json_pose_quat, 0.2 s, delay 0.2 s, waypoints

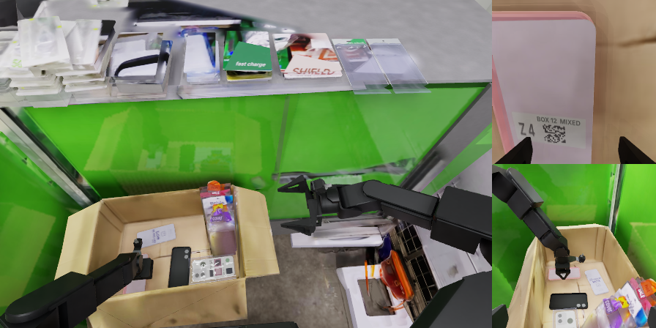R 394 -89 490, 5 98 -21, 100 -5 -2, 99. L 348 399 45, 0 5 -100, 4 -100 -5, 62. Camera 92 50 1140, 56 -6 -83, -6 -100 3
{"right": {"position": [0.394, -0.089, 0.490], "rotation": [0.438, -0.567, -0.532, -0.451], "gripper": 0.099}, "left": {"position": [0.348, 0.399, 0.045], "rotation": [0.026, -0.999, -0.021, 0.002], "gripper": 0.062}}

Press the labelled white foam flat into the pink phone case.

{"right": {"rotation": [0.438, -0.566, -0.533, -0.452]}, "left": {"position": [0.354, 0.406, 0.033], "rotation": [0.030, -0.999, -0.019, -0.002], "gripper": 0.063}}
